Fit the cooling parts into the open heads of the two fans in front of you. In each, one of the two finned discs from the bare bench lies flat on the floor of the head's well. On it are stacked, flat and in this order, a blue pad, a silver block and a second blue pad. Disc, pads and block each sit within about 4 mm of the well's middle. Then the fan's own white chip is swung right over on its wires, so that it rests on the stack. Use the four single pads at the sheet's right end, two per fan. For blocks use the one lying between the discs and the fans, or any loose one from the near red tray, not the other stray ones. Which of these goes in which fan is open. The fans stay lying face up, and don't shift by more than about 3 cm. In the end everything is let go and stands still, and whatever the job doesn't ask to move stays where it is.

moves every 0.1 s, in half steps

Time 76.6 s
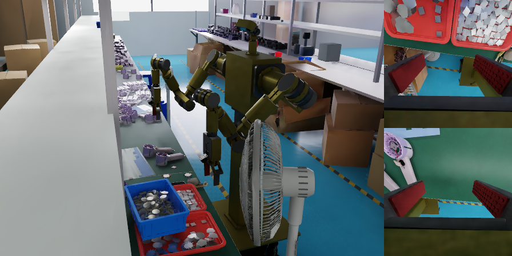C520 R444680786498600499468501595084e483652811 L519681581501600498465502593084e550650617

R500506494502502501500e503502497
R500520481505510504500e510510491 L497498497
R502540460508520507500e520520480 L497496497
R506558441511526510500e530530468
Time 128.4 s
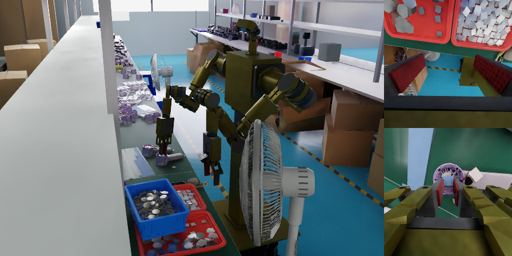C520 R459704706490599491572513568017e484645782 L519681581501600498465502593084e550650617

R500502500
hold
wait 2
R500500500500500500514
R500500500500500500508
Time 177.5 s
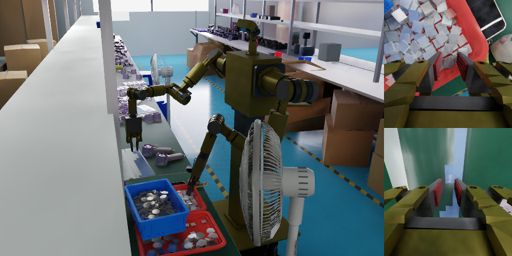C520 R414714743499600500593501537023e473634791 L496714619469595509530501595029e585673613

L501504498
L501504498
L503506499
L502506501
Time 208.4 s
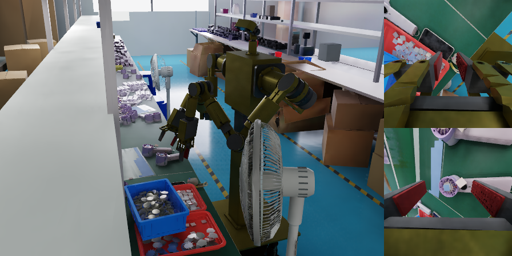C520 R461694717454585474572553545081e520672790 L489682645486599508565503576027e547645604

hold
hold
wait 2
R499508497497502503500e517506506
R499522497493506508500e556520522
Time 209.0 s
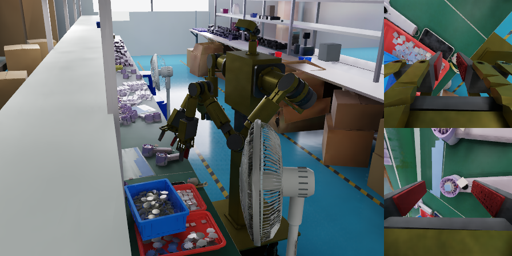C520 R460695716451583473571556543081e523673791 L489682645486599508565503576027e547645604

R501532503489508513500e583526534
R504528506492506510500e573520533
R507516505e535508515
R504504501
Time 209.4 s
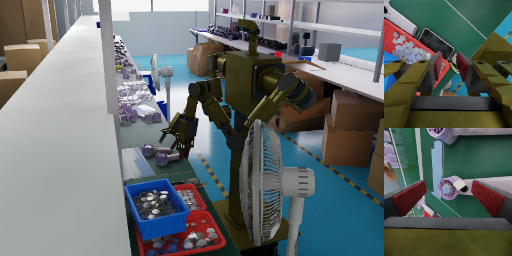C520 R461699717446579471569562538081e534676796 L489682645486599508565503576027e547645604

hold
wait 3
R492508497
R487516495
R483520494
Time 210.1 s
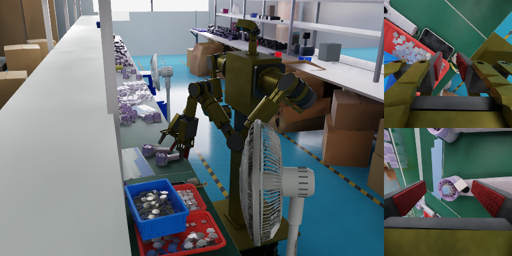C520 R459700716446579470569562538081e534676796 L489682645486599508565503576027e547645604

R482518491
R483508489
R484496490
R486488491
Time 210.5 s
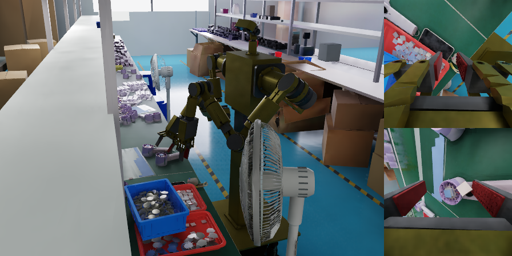C520 R456701714446579470569562538081e531676795 L489682645486599508565503576027e547645604

R487484493e473494497
R489482496e471494498
R491478497
R491478495
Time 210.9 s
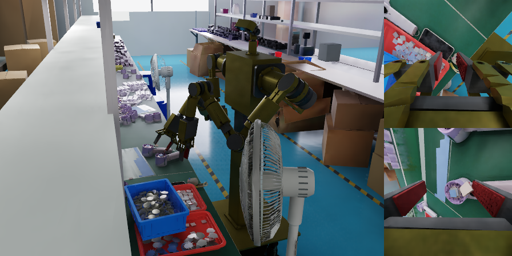C520 R454698713446579471569562538081e527675793 L489682645486599508565503576027e547645604

R491480495
R490482492
R491482488e472492494
R490482486e469490493
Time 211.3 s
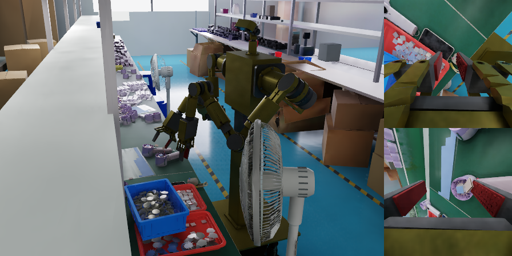C520 R452694711446579470569562537081e523673790 L489682645486599508565503576027e547645604

R489482483
R488490481502500494500
R486496480507500487500
R484500479509500482500e439462461
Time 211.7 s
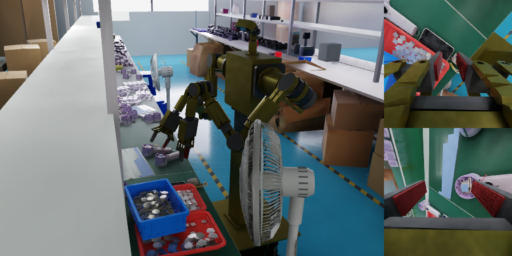C520 R450693707451583473573556540081e517669784 L489682645486599508565503576027e547645604

R487502478509500482500e429458468
R487498489505500491500
R491502490505500491500
R493510489509500486500e450466486
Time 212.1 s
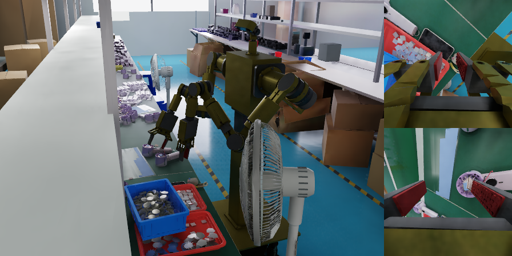C520 R448694705459588477577547542081e509663779 L489682645486599508565503576027e547645604

R492506487507500487500e443464494
R487504493505500491500
R492508493505500491500
R494510492505500491500e458470498
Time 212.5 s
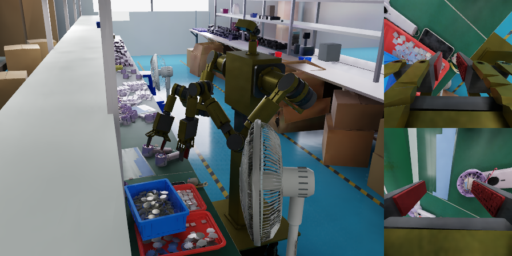C520 R447697702468593481581537545081e500656777 L489682645486599508565503576027e547645604

R496506492505500493500e453470507
R492506499506500494500
R497506497505500493500
R497508497503502492500
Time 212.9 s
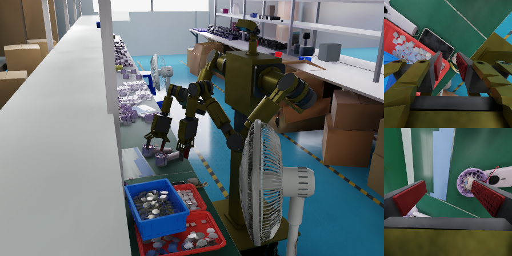C520 R447698702472595485583532546081e494652777 L489682645486599508565503576027e547645604

R499508496502500494500e468476508
R499506497504500495500e462472512
R492504504
R497504497501500496500
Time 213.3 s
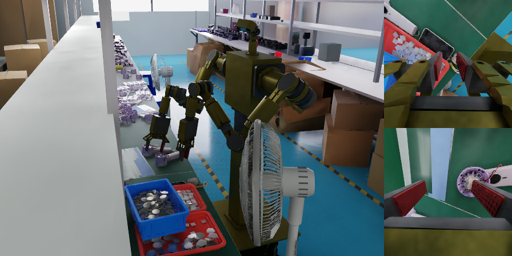C520 R446700701476596487584527546081e489647777 L489682645486599508565503576027e547645604

R501506498
R501504498501500496500e482484504
R501504498e477480505
R495502502
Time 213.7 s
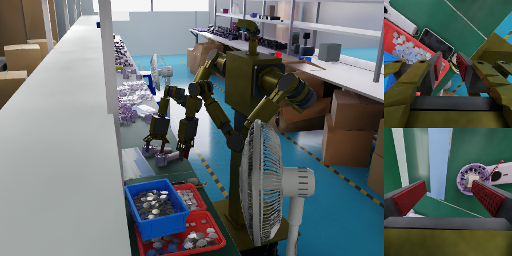C520 R447701700478597487585525547081e487645777 L489682645486599508565503576027e547645604

R498504499503500499500
R501504498
R498504499501500498500
R500504500501500496500e486488503
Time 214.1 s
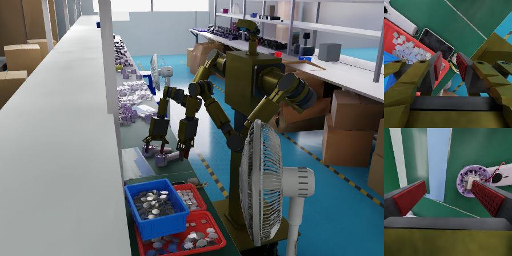C520 R447702700480597489585523547081e486644777 L489682645486599508565503576027e547645604

R500504500e486486503
R498502499
R500504500
R500504500501500498500
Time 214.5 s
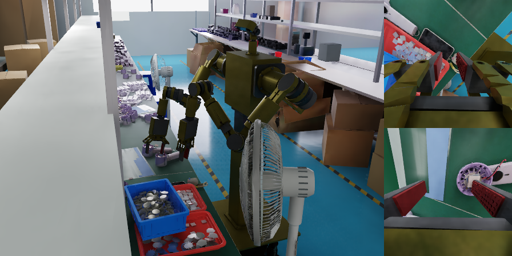C520 R447703700481598489585522547081e484643777 L489682645486599508565503576027e547645604

hold
hold
hold
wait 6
R498506499
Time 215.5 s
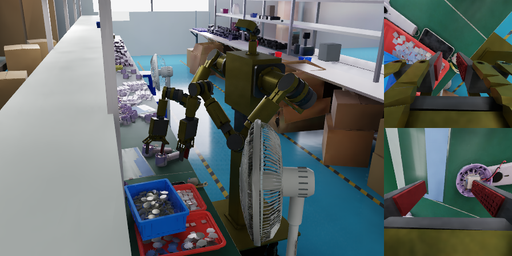C520 R447703700481598489585522547081e484642777 L489682645486599508565503576027e547645604

R498508499
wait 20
R500496500
R500494500
R500492500
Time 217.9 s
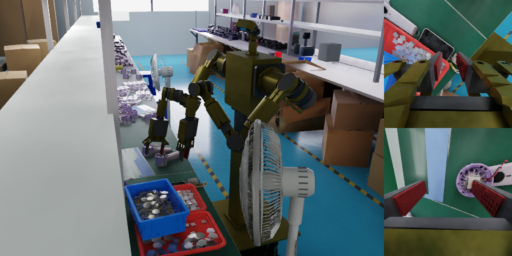C520 R447704700481598489585522547081e484642777 L489682645486599508565503576027e547645604

R500492500
R498492499
R498490499
R500476500
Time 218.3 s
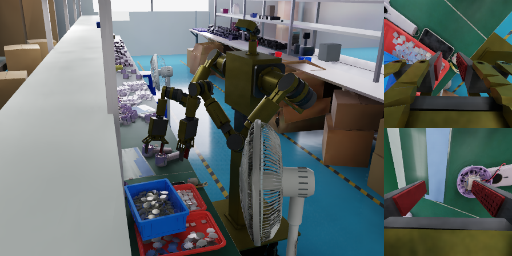C520 R446702701481598490586521547081e484641777 L489682645486599508565503576027e547645604

R499460502
R498452525500514506500e486490510
R495452549502526511500e489502517
R492456563503528514500
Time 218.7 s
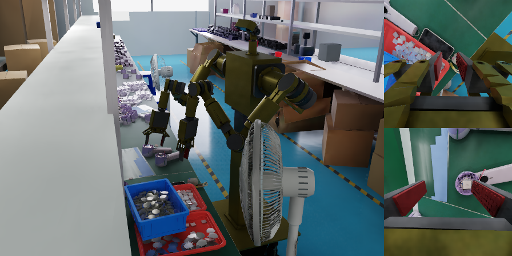C520 R446693705477597492589524539081e482640778 L489682645486599508565503576027e547645604

R495456562501530515500
R495460562500530517500
R495462562500530517500
R498478535499516508500
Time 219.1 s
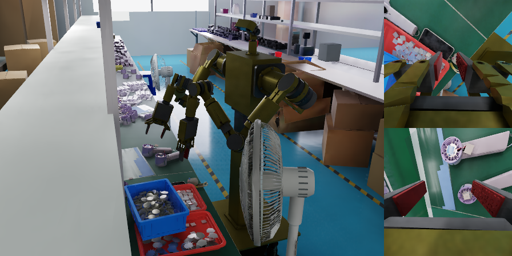C520 R445683719464593500592536517081e483643781 L489682645486599508565503576027e547645604

R500494506
hold
hold
R499504502499502502500e504506499
R495514507499506504500e514518503
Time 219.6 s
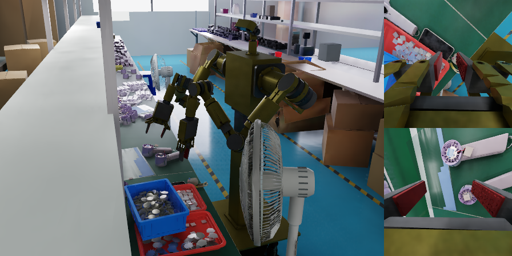C520 R445683720463593500592536516081e483644781 L489682645486599508565503576027e547645604

R493524514497512508500e525532507
R494534523497518509500e536546511
R495540532496520511500e548554515
R497542539495522513500e557558518
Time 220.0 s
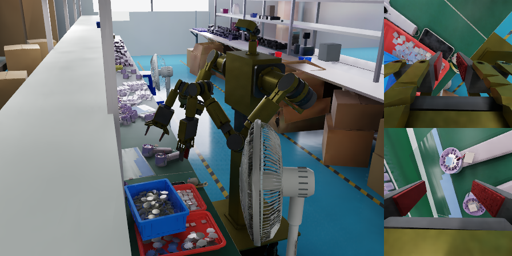C520 R442689726456590503590543504081e490653784 L489682645486599508565503576027e547645604

R501542545495524513500e563558520
R503538550497524514500e563552520
R505532551498522512500e561546520
R509526546499518510500e553538517
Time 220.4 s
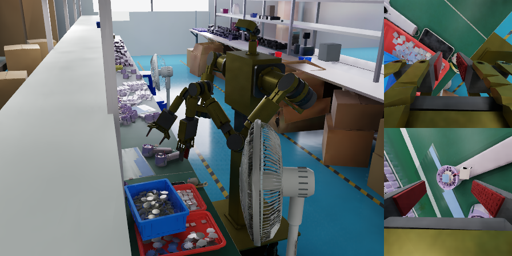C520 R442697737447584510583554486081e504664788 L489682645486599508565503576027e547645604

R510520538499514508500e542528513
R506512524501508504500e526516509
R504504508e509506503
hold
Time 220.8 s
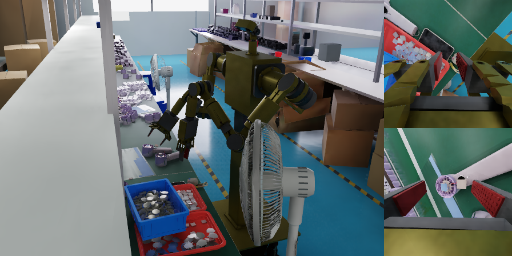C520 R443699741445583513581556482081e509668790 L489682645486599508565503576027e547645604

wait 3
R494510504
R489520507
R487522508
R485522507
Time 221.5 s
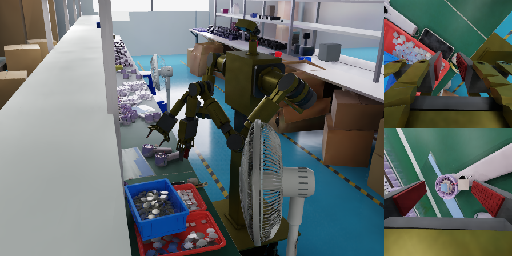C520 R441702741445583511581556482081e509668791 L489682645486599508565503576027e547645604

R483512507
R482502504
R485492501
R487484500
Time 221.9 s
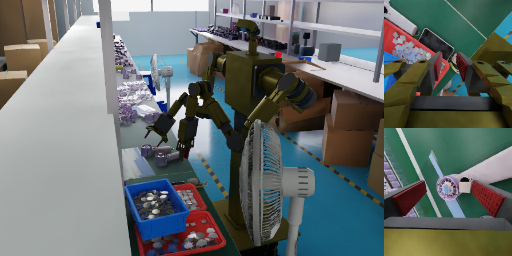C520 R438702742445583512581556482081e507667792 L489682645486599508565503576027e547645604

R491480497
R493480495
R491482497
R489482496
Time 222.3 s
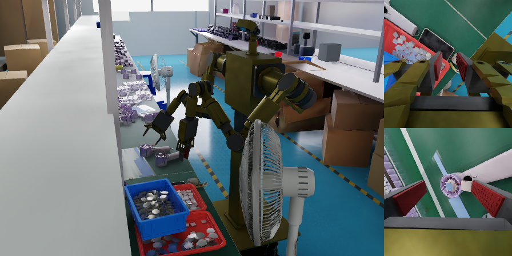C520 R436698741445583512581556482081e505666790 L489682645486599508565503576027e547645604

R487482495
R484482492
R481484493
R479486494499500497500
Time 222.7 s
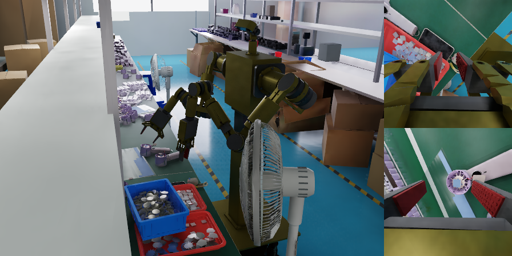C520 R433695740445583512581556482081e503664789 L489682645486599508565503576027e547645604

R478496496498500489500e462474499
R476502496496500482500e453468502
R481498500497500490500
R485500499497500490500
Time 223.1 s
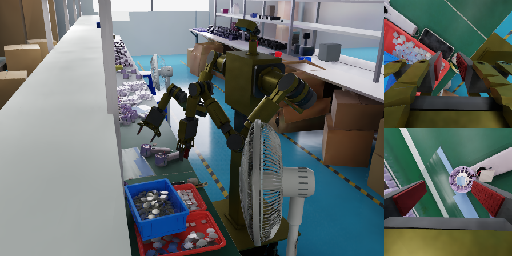C520 R429695739454588510586547480081e495658788 L489682645486599508565503576027e547645604

R485508499498500487500
R485504499497500490500e469478508
R487506500497500490500e467480514
R486508503500500489500
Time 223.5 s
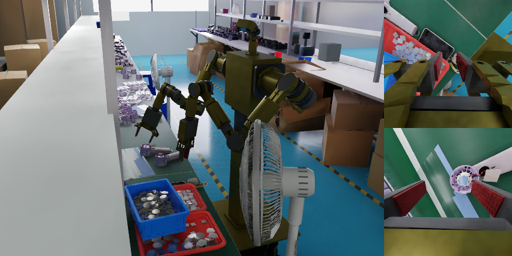C520 R426697739461592508590540480081e491655789 L489682645486599508565503576027e547645604

R487508500497500490500
R492504499498500493500
R493506502500500494500e480486510
R494508500498500493500e478484513
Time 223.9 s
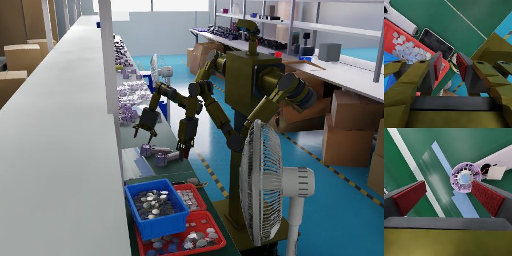C520 R425699738467594507592534480081e488652789 L489682645486599508565503576027e547645604

R492506504498500493500
R493506502
R494506500499500496500
R498504499
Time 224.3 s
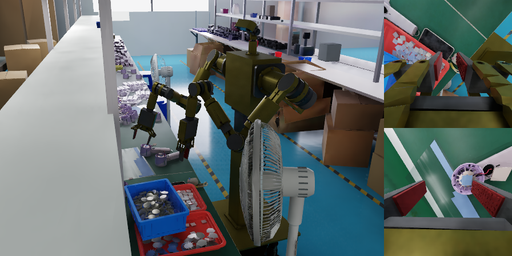C520 R424700739471595506593530480081e485650790 L489682645486599508565503576027e547645604

R497504501499500496500e486490510
R497506501e483488513
R495504502499502497500
R497504501499500496500
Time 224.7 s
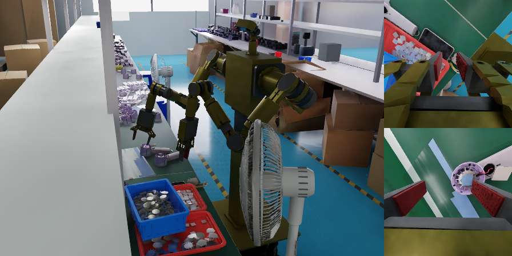C520 R424701739473596505594527479081e483649791 L489682645486599508565503576027e547645604

R497504501
R497504501499500497500
R500504500
R498504499499500496500
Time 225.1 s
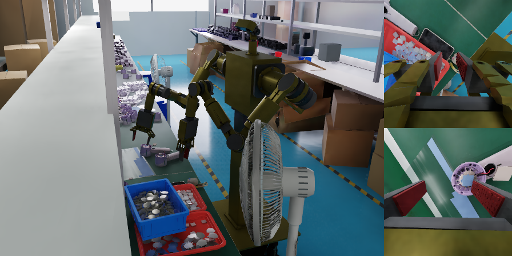C520 R423702739476597505595525479081e483648791 L489682645486599508565503576027e547645604

Re487488508
R498502499e488490510
R499504504
R499504502499500497500
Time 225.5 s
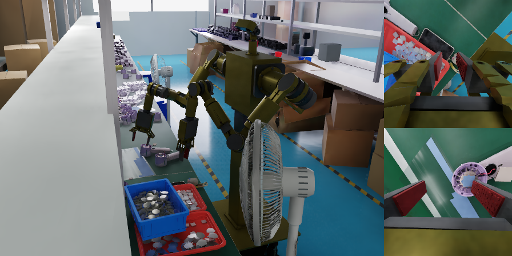C520 R423703739477597505595524479081e481647792 L489682645486599508565503576027e547645604

R499504502
R500504500499500496500
R500504500
hold
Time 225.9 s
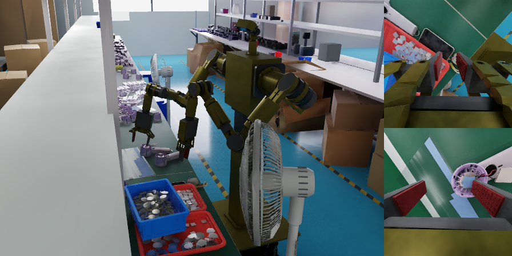C520 R423704739479598504595521479081e481646793 L489682645486599508565503576027e547645604

hold
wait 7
R498506499
R497508501
R499506502
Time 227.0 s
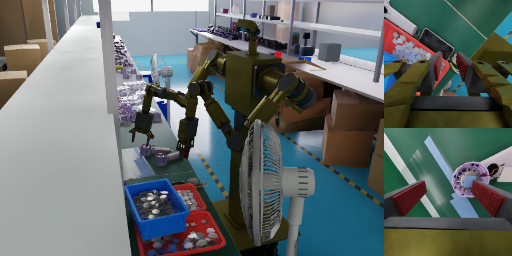C520 R422705739479598504595521479081e481646793 L489682645486599508565503576027e547645604

hold
R500504500
hold
hold
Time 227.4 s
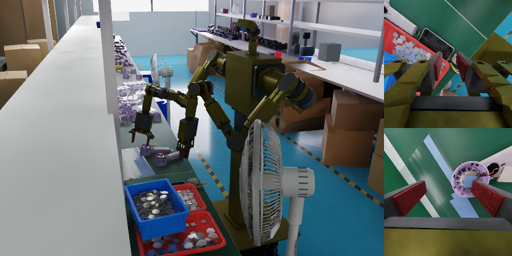C520 R422705739479598504595521479081e481646793 L489682645486599508565503576027e547645604

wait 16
R500502500
hold
hold
hold
hold
hold
hold
hold
hold
hold
hold
hold
R500502500
hold
hold
hold
hold
hold
hold
hold
hold
hold
R500498500
R500496500
R500494500
R500494500
R500494500
R500492500
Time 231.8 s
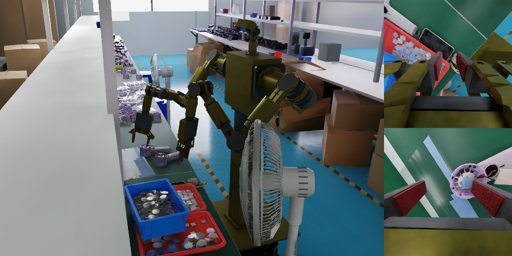C520 R423705739480598504596521479081e481647793 L489682645486599508565503576027e547645604

R500490500501498504500
R500486500501496509500
R504486501503494520500
R506488502504492529500
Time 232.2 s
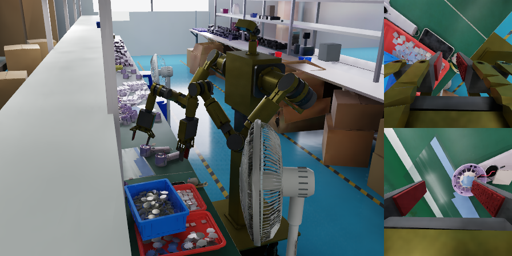C520 R422702739468595505593532483081e482649795 L489682645486599508565503576027e547645604

R509492503505490527500e517530529
R508492503506490525500e516526527
R503496503503494516500
R504502501
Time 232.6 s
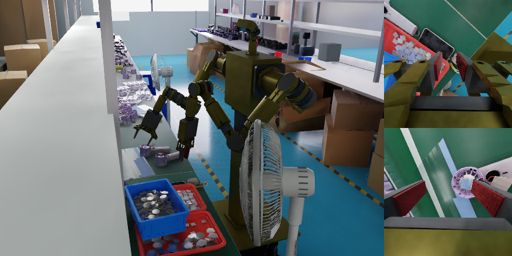C520 R424700740455589505588545489081e486654799 L489682645486599508565503576027e547645604

hold
hold
hold
R506486500501504503500
R513474500502506507500
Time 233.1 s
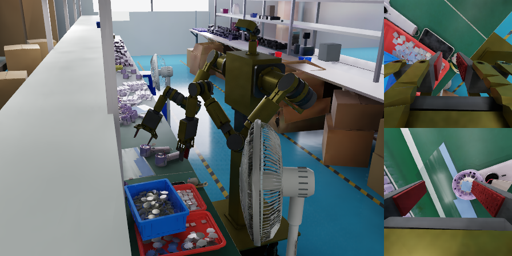C520 R424699741453588507587547487081e486654799 L489682645486599508565503576027e547645604

R520480499502504507500
R523488500502504505500
R526490499501504504500e531522479
R522492497501504504500e533524480
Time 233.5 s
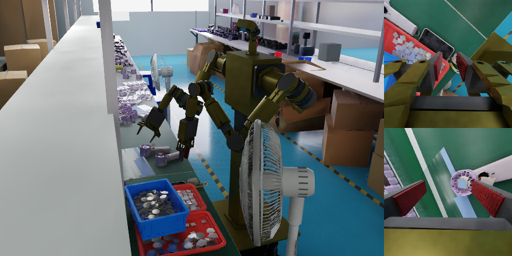C520 R429695741450586510584551485081e489656796 L489682645486599508565503576027e547645604

R527498497499504504500
R528500499501502504500
R530502500501502504500
R525500501e530520487
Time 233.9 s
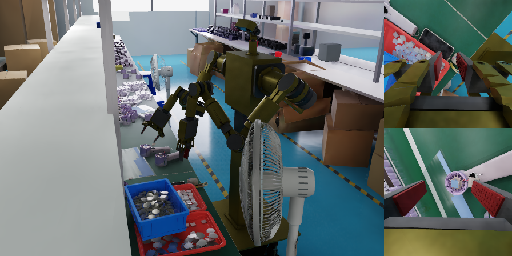C520 R434695741447584511582554483081e493659794 L489682645486599508565503576027e547645604

R523502500501502503500e533520484
R526506499
R522506499501502503500
R519504500
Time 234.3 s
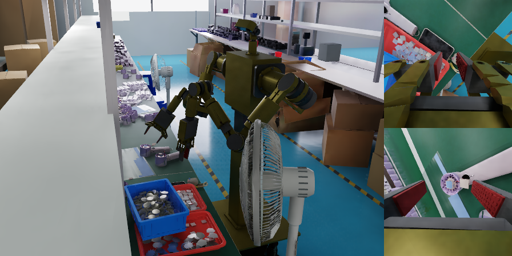C520 R438696741446583512581556482081e498662792 L489682645486599508565503576027e547645604

R513502500499500502500e524514494
R502506501e523514495
R497514501
R495514502
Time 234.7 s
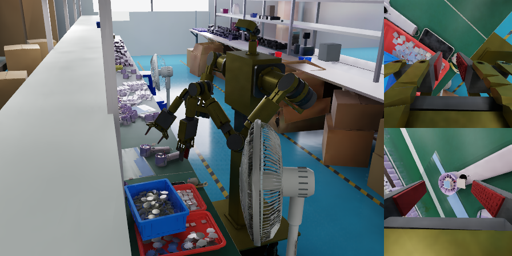C520 R439697740445583511581556482081e502664792 L489682645486599508565503576027e547645604

R495510502
R497506501
R496506501e513506494
R496506501e515506495
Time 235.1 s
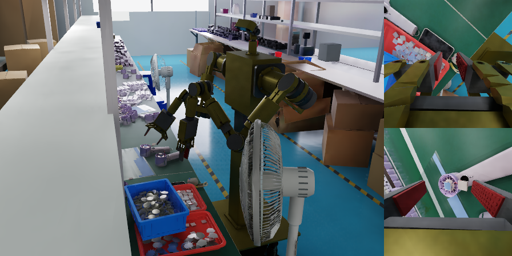C520 R438698741445583512581556482081e503665792 L489682645486599508565503576027e547645604

R497508501
R496506501
R497506501
R497506501
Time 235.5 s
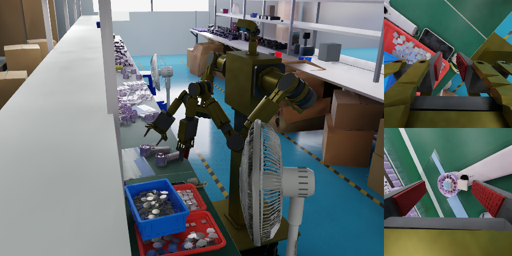C520 R438699741445583511581556482081e503665792 L489682645486599508565503576027e547645604

R497504503
R497504503
R497504501
R498504499e508504494
